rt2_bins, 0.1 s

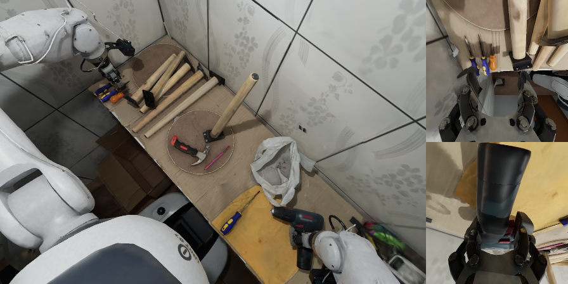R 384 -267 50, -2 2 -100, -72 70 3, 72. L 273 635 131, 0 0 -100, 0 -100 0, 79. Camera 232 30 840, 20 21 -96, 73 -69 0

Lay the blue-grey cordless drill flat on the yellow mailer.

0 117 137 126 129 128 129 190 128 128 128 128 128 128 86
